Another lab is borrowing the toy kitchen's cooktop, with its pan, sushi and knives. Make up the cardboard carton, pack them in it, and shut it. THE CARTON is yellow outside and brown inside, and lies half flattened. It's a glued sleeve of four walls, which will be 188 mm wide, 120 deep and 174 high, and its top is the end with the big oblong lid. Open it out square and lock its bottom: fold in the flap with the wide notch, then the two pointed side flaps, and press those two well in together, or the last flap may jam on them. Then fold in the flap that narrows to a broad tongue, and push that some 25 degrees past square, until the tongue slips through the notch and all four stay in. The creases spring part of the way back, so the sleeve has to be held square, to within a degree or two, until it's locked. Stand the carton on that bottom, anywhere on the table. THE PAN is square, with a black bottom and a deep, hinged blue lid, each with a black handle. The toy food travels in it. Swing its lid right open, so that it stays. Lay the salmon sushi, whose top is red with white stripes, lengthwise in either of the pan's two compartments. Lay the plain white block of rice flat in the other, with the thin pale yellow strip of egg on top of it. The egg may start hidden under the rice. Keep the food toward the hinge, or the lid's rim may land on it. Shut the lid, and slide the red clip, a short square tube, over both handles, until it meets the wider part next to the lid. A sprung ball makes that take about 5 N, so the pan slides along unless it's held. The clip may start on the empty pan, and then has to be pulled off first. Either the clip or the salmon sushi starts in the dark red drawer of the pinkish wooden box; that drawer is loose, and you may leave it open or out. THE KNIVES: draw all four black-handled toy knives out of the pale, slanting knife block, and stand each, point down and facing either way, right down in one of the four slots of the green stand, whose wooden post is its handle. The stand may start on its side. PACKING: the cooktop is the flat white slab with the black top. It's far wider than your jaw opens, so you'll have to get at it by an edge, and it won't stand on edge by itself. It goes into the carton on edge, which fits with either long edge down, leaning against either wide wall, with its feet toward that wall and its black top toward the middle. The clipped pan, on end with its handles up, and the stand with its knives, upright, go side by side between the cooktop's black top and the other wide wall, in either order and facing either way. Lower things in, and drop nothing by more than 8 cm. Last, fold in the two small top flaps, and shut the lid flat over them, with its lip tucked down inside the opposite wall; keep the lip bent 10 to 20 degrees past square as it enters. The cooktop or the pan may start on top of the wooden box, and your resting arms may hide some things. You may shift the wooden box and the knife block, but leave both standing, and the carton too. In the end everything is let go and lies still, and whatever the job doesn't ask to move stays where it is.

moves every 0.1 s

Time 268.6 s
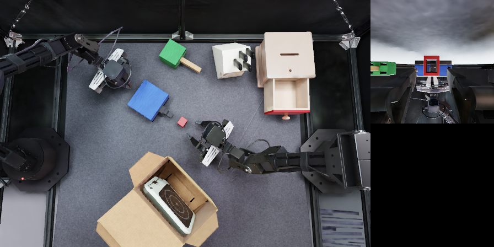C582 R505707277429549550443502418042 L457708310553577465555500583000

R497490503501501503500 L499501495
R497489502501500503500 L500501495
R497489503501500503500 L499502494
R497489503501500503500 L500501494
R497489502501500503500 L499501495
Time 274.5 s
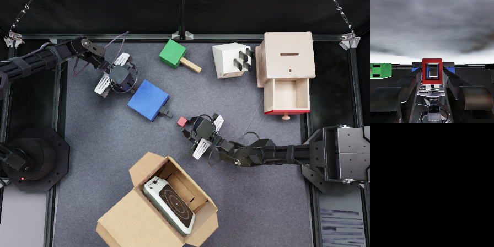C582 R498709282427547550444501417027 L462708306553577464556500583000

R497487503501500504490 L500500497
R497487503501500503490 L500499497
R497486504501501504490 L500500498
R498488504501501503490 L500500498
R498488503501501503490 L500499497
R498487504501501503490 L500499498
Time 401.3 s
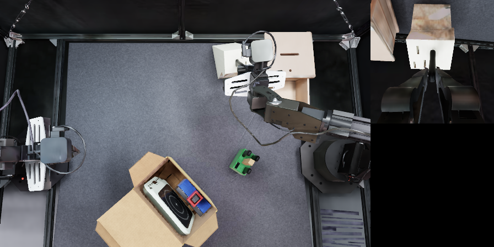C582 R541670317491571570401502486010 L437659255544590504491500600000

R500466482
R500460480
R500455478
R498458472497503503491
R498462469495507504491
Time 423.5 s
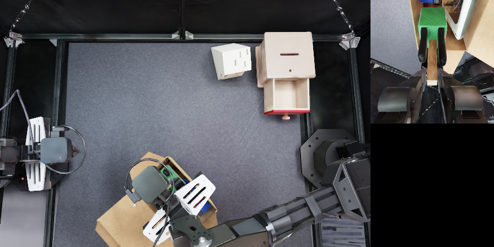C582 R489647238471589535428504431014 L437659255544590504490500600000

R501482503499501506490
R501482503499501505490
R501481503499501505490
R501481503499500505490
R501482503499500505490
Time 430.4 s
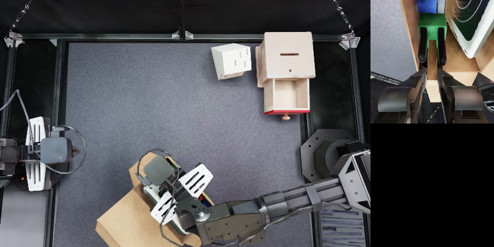C582 R489666242468589534427500431014 L437659256544590504490500600000

R498491502500500505490
R498492502500500505490
R498491501500500505490
R498491501500500504490
R498491501500500504490
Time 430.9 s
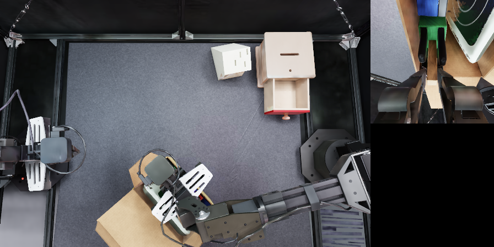C582 R489668242468588534427500431014 L437659256544590504490500600000

R498492502499500504490
R498494501499500505490
R497495501499500505490
R497493502500500504490
R497492503500500504490
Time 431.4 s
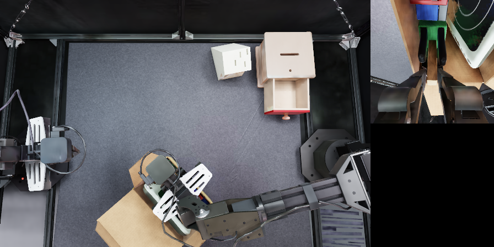C582 R489671242467588533428499431014 L437659256544590504490500600000

R496494502500501504490
R497494502500501504490
R497495501500500504490
R497499501500500504490
R497498501500500504490
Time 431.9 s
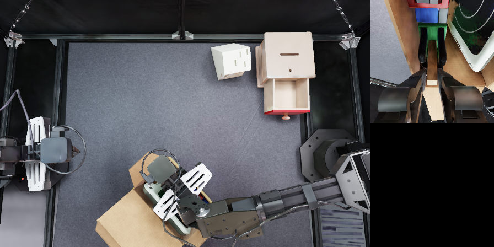C582 R489674242466588534427498432014 L437659256544590504490500600000

R496497501500500503490
R496498501
R496498500500500503490
R497499501500500503490
R497500501500500503490
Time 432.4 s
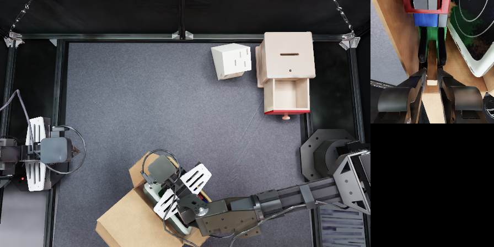C582 R489676242466588534427498432014 L437659255544590504490500600000

R497499502500500503490
R498502503
R498502503
R498502503
R498502502
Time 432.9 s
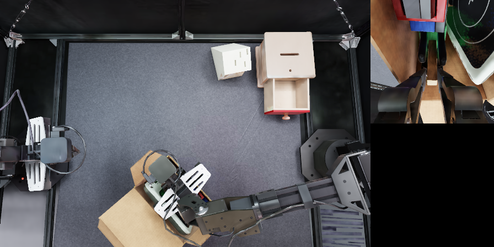C582 R489679242465588533427497431014 L437659255544590504490500600000

R498503503
R498502503
R500500500500500500490
R500500500
R500500499
R500498498
R498497499
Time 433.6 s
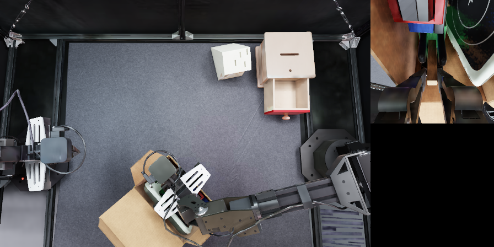C582 R488679242465587534427497431014 L437659255544590504490500600000

R498497499
R498496500
R498496500
R499496499
R499496500
R499496500
R499497499500500501514 L511499501498508497500
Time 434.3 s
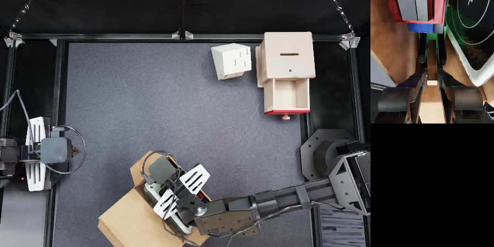C582 R488679242466588534427498432014 L437659255544590503493500600000

R499497499500500501514 L523499501496516494500
R504486495500500500512 L531499504494518491500
R510476490 L533498504492517490500
R511462488 L530497502492515490500
R507448486499498503500 L526496502493513490500
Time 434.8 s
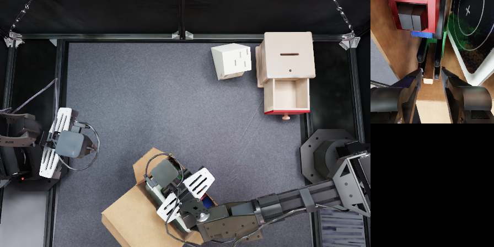C582 R492676240470589535426502432026 L448660256552584483521507598000

R504444490499498503500 L523495502494512490500
R506446488502500506494 L521497502494512491500
R509447480504500509494 L522496504494512490500
R510450475505499510495 L519497502494511490500
R514459469504499510492 L518497503494510490500
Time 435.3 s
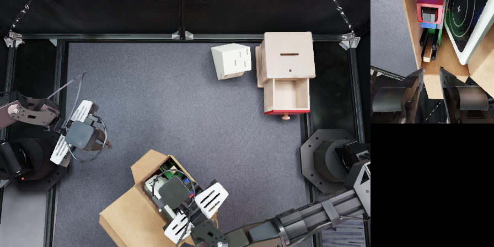C582 R497661233468586540426503433019 L456661257557576467541509591000

R517467468505500510492 L518497503495511489500
R519473466505499509495 L517499503494511490500
R523482464504498507495 L516497503494511489500
R524486466504499507495 L515497503494510488500
R524488468504499506500 L515498503494510488500
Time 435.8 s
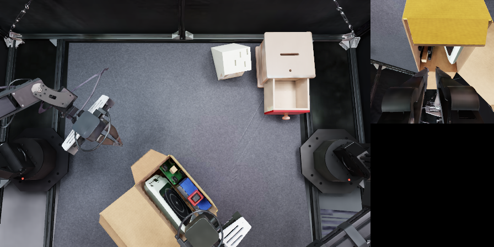C582 R506656219461580546426503433008 L462663259559565452558508581000

R524494467504498506500 L513498501494510488500
R524497467503498506500 L512497500494510488500
R525500467503498505500 L511497500494510488500
R525502467504498506500 L513501495495508490500
R524506468505498506500 L513504491496506491500
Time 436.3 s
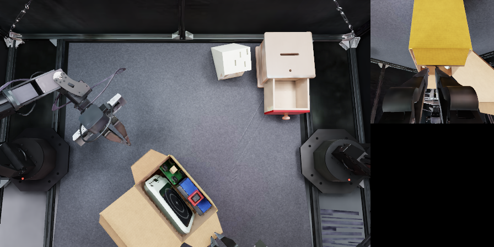C582 R517658206456574551426502433008 L467666259560553440570503572000

R521507470505498505500 L513504489497505493500
R515504477503498504500 L509502489497504495500
R510503484506499507493 L505499491497502497500
R508503486509499509493 L502497495
R508503486510499510500 L500495495
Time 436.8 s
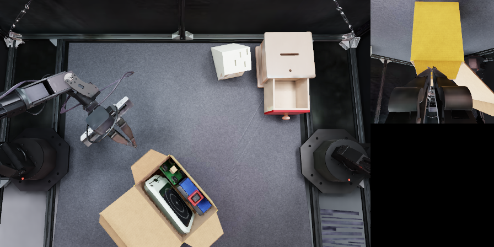C582 R523661197450566557426502433000 L470668258560549437572502570000

R506501489506498507500 L500496495
R501501496504498505500 L500496494
R497500501502499504500 L500495496
R495502502501499504500 L500495495
R495502503501499504500 L500495495
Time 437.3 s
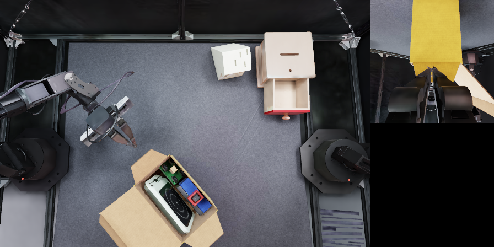C582 R523663196446560560427502432000 L470668258560549437572502570000

R494502504502499503500 L500496495
R494502504502500503500 L499495495
R495500504 L500496495
R497499502 L500495495
R498497500 L499496495
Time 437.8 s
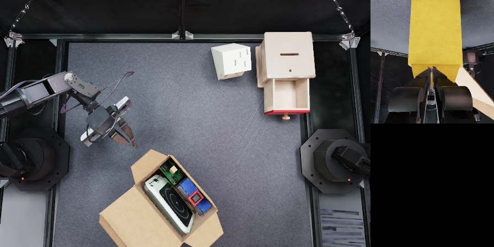C582 R522665197446558561427503432000 L470668258560549437572502570000

R498496501 L499495495
R499497500 L500495495
R499496500 L500495495
R498496500 L499495494
R498496501 L500495495
R498496501 L500495495
R498496501 L499496495
R499496500 L500495496
R499495500 L500495496
R499496501 L499495495
R498496500 L500495494
R498495500 L500495495
R498495500 L499495495
R499495500 L500495495
R498495500 L499495495
R499496500 L499495495
R498496500 L499495495
R498495499 L500495495
R498495499 L499496494
R499495500 L499495495
R499496500 L500495495
R498495501 L500495495
R498495500 L500495496
R489501511502501505500 L509494484500503498500
R478506520505502509500 L519492473500505497500
R481505519505502507500 L518492473499505497500
R484493516498501500500 L515483480505503502500
R487481513491500494500 L513474486511501507500
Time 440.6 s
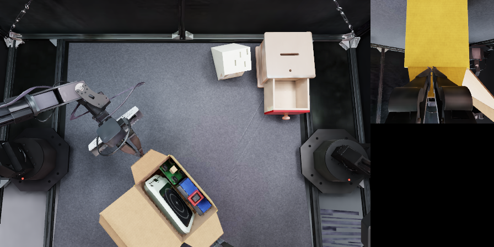C582 R517668203446554564425504434000 L475667250555554436574503567000

R481476517488500494500 L518471479513501507500
R476474525487501496500 L521473472511502504500
R473477528491501500500 L525478469507502500500
R470480530494500502500 L527482466504502498500
R478483522497500503500 L520486474501501497500
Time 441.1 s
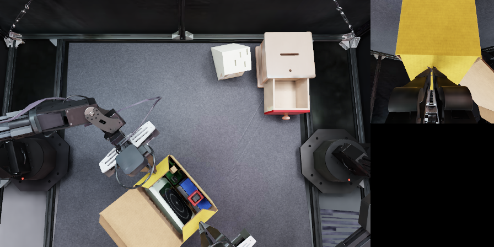C582 R508665213451565558426504433000 L485662240550566443575501566000

R481497519498501504500 L516501477500501497500
R483509517498500504500 L515515480
R496495502499500503500 L501498494
R508475489 L485476509
R515468482502499501514 L471467514495501497500
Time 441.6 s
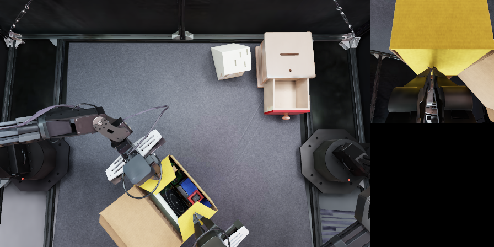C582 R506664217452564560424503435001 L486662238549565442576501565000

R516465477503496501506 L465464514493500493500
R511470483502496502500 L471472507493500493500
R507476492505496502500 L468485495493501493500
R504482496508495501500 L464493488492501493500
R504486498510495499505 L458498485491501493500
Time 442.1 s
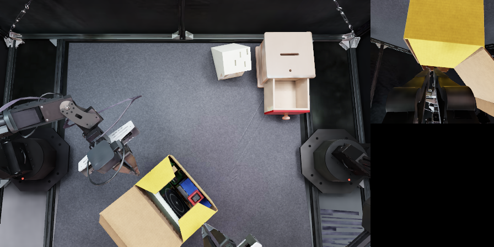C582 R510659213451560563428512432004 L472657239554556436576501565000

R503489497507496500505 L470497489492500495500
R505494495508495499506 L471499487492500495500
R506496496510494498505 L468501482491500493500
R509498496513494497500 L462502480491500492500
R507498497509495498500 L473501486493500494500
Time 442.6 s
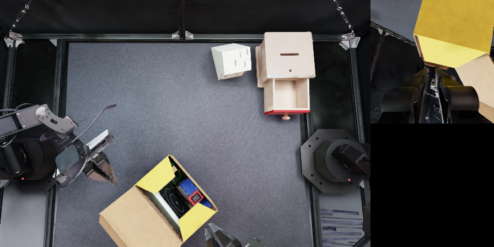C582 R513658212450553568433525431009 L458658234557545431576501564000

R509498497512494497505 L476501481490499492500
R511499498516493495505 L475502475487498489500
R508498496512494497500 L481501480490498491500
R509498496512495497505 L501498479494498495500
R509498497514494497505 L517498474497499498500
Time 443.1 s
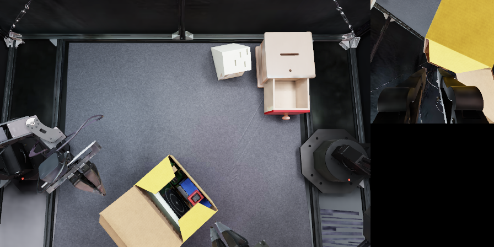C582 R517659212448543574440543433016 L453660227563532429575500567000

R510498496513494497500 L517498471
R511498496514494496505 L521489476
R513499496517493495500 L529479483
R509497495512494497500 L522480488
R509497496511495498505 L521479501
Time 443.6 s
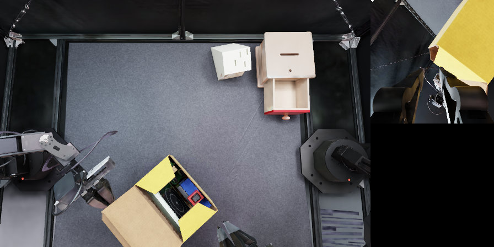C582 R521660212446531578448561440022 L462657218562533429576500566000

R508497496512495497500 L524475514499500499500
R509498496513495497500 L524475519
R510497496513494497500 L527477520504500503500
R510497496514494496500 L530478520508500506500
R509498495513494496500 L528480517508500505500
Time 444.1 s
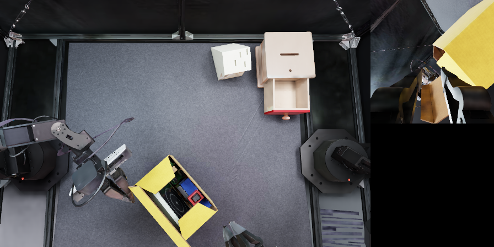C582 R525661211443520580457576450025 L473650226560541431575502566000

R509496495514494497500 L528490519510500506500
R510497495515494497500 L530500523512500508500
R509498495513495497500 L527502521511500507500
R508496493512495498500 L522508517511500507500
R506496494511495498500 L518511513510500506500
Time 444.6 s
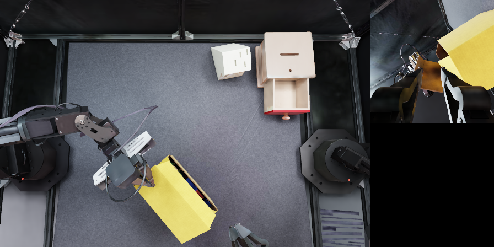C582 R528661210439508579465587464025 L484654234553559439575501566000

R506496495510495498500 L515512509509501505500
R505496496508496499500 L513509507507500504500
R504496495506497500500 L510504505505500502500
R500496499504497500500 L506498501
R497496503502498500500 L503493501
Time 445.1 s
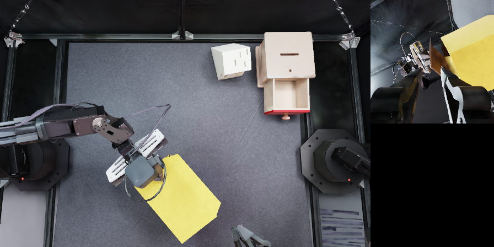C582 R529661210436502577469591473025 L488660236548568444576501565000

R495497505 L502492499
R494495506500499501500 L502491499
R494495507 L501492499
R494494508501499502500 L501492499
R494494507 L501492499
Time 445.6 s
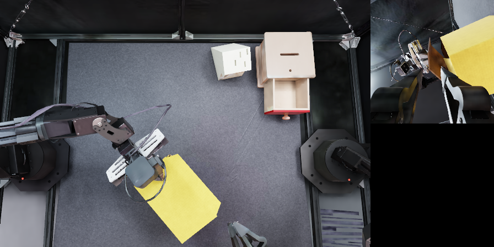C582 R527662212435500576471592475025 L488660237548568444576500565000

R496494505 L501491498
R498493502 L501492499
R499493501 L501492499
R500493501 L501491498
R500493500 L501492499
R500493501 L501492498
R500492501 L501491499
R500492501 L501492499
R500492500 L500492498
R500493500 L501492498
R500492500 L501492498
R500493500 L501492498
R500492500 L501492498
R500493501 L501491498
R500493500 L501493498
R500493500 L501492498
R500492501 L501493499
R500492501 L501493498
R500493501 L501492499
R500493500 L501492499
R500493500 L501492499
R500493501 L501492499
R500493501 L501491497
R500493501 L501492499
R500493501 L501492499
R494488506503499496500 L501492499
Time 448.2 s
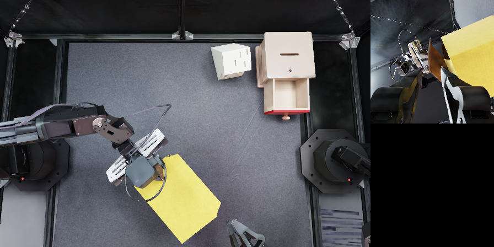C582 R526662213435500576471593476025 L488660237548568444576500566000

R488486511507499490500 L501492499
R484488516508499490500 L501493498
R484491517507499492500 L500493498
R486494515504499495500 L501492499
R488495514 L501493498
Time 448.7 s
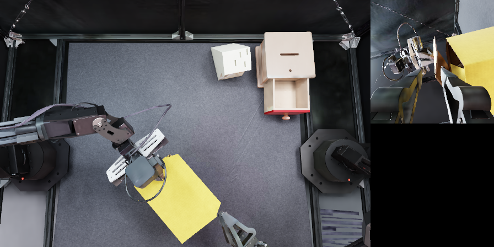C582 R520659219434500575484598485025 L488660237548568444576500566000

R492496508 L500492498
R496497504 L501491499
R499498501500500501475 L501492498
R500498500500500501475 L501492499
R500498499500500500487 L500492498
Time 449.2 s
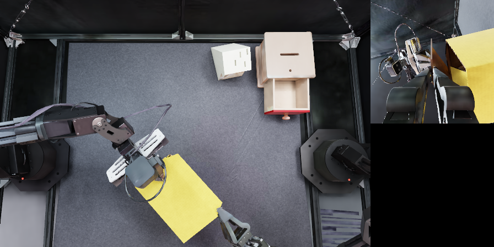C582 R519659221434501575484598485003 L489659236548567444575500566000

R499496499 L500495498
R499497499 L499495499
R500496499 L500495499
R500496499 L500495499
R499496499 L499495498
R499497499495500507499 L499495499
R499499499489500514499 L500495498
R499500499486500518499 L500494499
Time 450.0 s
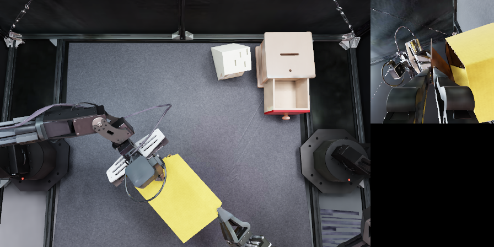C582 R518659221434501575476594477003 L489659236548567444575500566000

R499501499485500518499 L499495499
R499502498486500518499 L499496499
R499502498486500518499 L499495499
R499502498486500518499 L499496498
R498503497486500517499 L500495500
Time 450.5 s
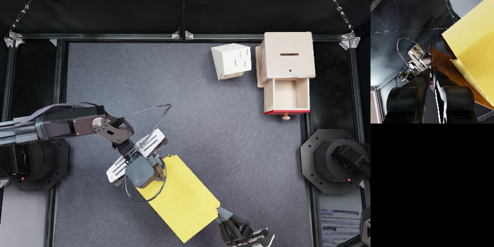C582 R518660221434501575452577457003 L489659237548567444575500566000

R498502497486500517499 L500494499
R498504498487500517499 L500494499
R498503498486500518499 L499494498
R498503497486500518499 L499494498
R497502497485500518499 L500492498
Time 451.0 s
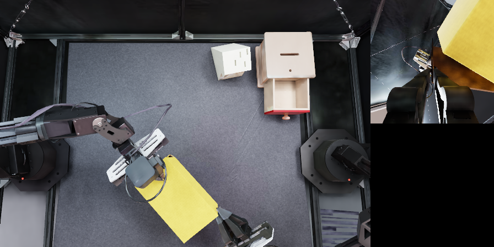C582 R518661220434500575435551443002 L489659237548568445576500566000

R497503498485500517499 L499493498
R496502496485500517499 L500493498
R496502497485500518499 L499493497
R496501497484500518499 L500493498
R496501495484500518499 L499494498
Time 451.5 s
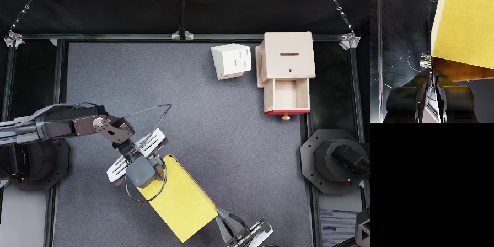C582 R518662220434500575426520435002 L489660237548568445576500566000

R497503496486500516499 L501496499
R497504496487500515499 L502499500
R498505497491500510499 L502500502498499499500
R498505497495500506499 L502501502
R498504497497500503499 L501499502
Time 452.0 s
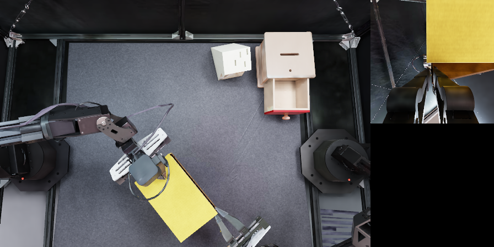C582 R518664220434501575425500434002 L490661237548568444575500566000

R499505499 L501500501
R499506498 L501502502498499499500
R499506498 L500503503
R500504498 L499502502
R500502499 L498501503
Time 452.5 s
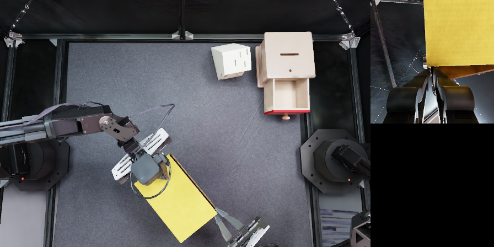C582 R518665220434501575425498434002 L491662237549566443575501566000

L498500504
L498500503
L498500503
L499500503
L498500503
L498501504
L498500503
L498500503
L497500503
L498500502
L498499503
L498499503
L499499504
L498499504
L498499503
L499499504
L498499503
L498499502
L498499504
L498499503
L499499503
L498499503
L498499503
L498499504
L498500503
R500503500499499502499 L498498503
R500505501498500503499 L499499504
R500505501 L498499504
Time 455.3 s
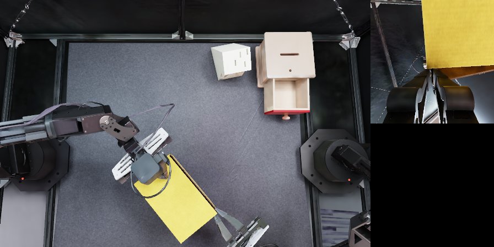C582 R518666220434501575425496434002 L491663238549566444575501566000

R501503501 L498498502
R500502501 L498499502
R501503501 L498498502
R501503501 L499498502
R501503501 L498498501
R501502501 L498498501
R501502501 L499498501
R501503502 L499499501
R501503501 L498498501
R500502500 L498498501
R501503501 L498498502
R501502500 L498498501
R501503501 L498498501
R501502501 L498499502
R501502501 L498499501
R501502500 L498498501
R500503501 L498498501
R501502501 L498498501
R501503501 L499498502
R500503501 L499498501
R501503501 L498498501
R501502501 L499498501
R501503502 L498498500
R500503501 L498498501
R501502500 L498498501
R501502501 L499498502
R501502501500500500514 L500500504
R501503501500500500507 L503503505500501500500
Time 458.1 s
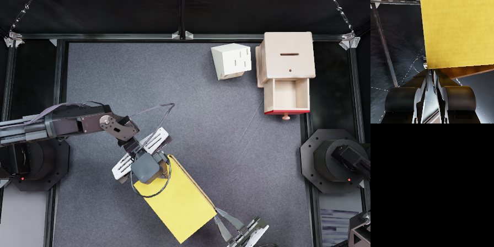C582 R518666220434500575425495435007 L491663238549566443575501566000

R501503501 L503503506
R500502500 L502503505
R504503496 L501504504
R507502493 L502506505
R510502490 L501508504
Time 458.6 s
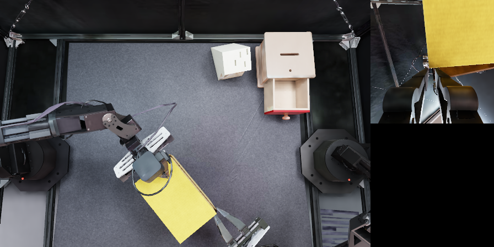C582 R519667219435500576424495435008 L492663238549566442576501565000

R511502487 L502508504
R515500482 L501511504
R515497478 L499512503
R515499482 L498509501
R513501486 L498504502
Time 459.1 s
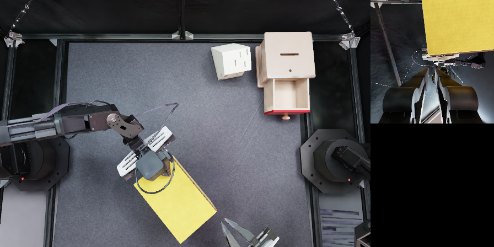C582 R524665213435500576424493435008 L492667239549566443576500565000

R511502488 L498503501
R510502488501499497500 L497504502
R509503489501499497500 L497504501
R509503491 L497504501
R508503491 L497504501
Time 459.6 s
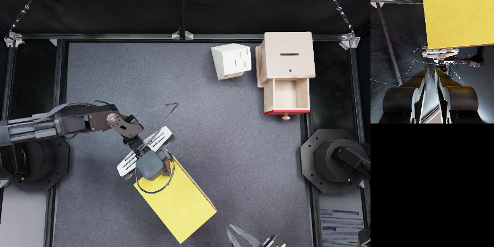C582 R527664209435500576424493435008 L493667239549566443576500566000

R508502491 L497503501
R508503491 L497503502
R506504493 L497502501
R505504495 L497503501
R503503497 L498503502
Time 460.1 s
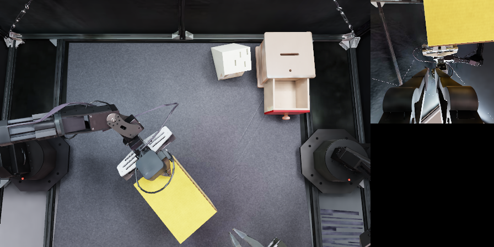C582 R528663207435500576424493435008 L493667239549566443575500566000

R503505498 L498503502
R503505497 L498502501
R503505498 L497503502
R502505498 L497503500
R502505498 L497503501
R503505498 L497503501
R503504498 L497503501
R502504498 L497504501
R503505497 L497503501
R502504498 L497503501
R503505498 L498503502
R503505497 L497503501
R503504497 L497504501
R503504498 L497503500
R503505497 L497503502
R503505498 L497504500
R503504498 L497503501
R503505498 L497502501
R503504497 L497503501
R503505498 L497503501
R502504498 L497503501
R503504498 L497503501
R502505498 L495491503
R502504498 L494480505
R502504498 L491467511
R502504498 L490455513
R502504498 L485446517501500496500
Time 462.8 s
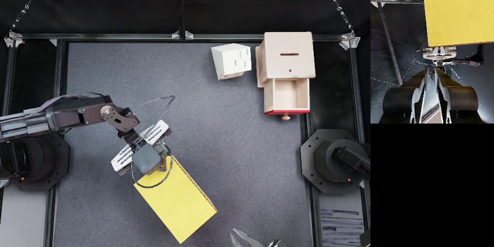C582 R528663207435500576424494435008 L489660243547568443575503566000

R502504498 L481443521500500496500
R502503499 L478442525500500496500
R502503498 L476444527
R502503499 L483459516
R502503498 L491475505
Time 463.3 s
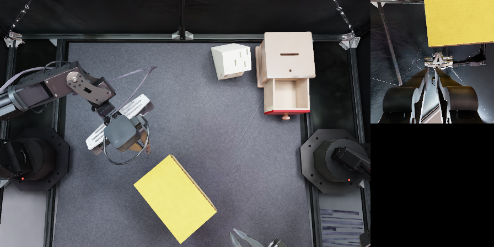C582 R528663207435500576424494435007 L482644253547567443575503566000

R502503498 L497484498
R502503499 L499485496
R502503498 L499485496501501497500
R502503499 L499486496
R502503498 L499487496
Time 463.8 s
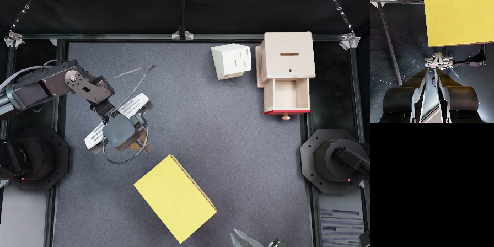C582 R528663207435500576424494435007 L481644253547568444575502566000

R502503499 L499487496
R502504499 L499487495500501497500
R502504498 L499488495
R502503499 L500487495
R502503499 L499488495499501497500
R502504498 L499488496
R502504499 L499487496500500497500
R502502499 L500488496
R502503498 L500487496500500497500
R501503499 L500488496499500497500
R501502499 L499488495
R502503499 L499487495500501497500
R501503499 L499488496500501497500
R501502499 L500488496500500497500
R501503499 L500488495500500497500
R501503499 L500489495
R502502500 L499487496500501497500
R502502499 L499488495500501497500
R501502500 L499487496500501497500
R501503499500499499533 L499488495500501497540
R501501499500500499533 L499488495500501497540
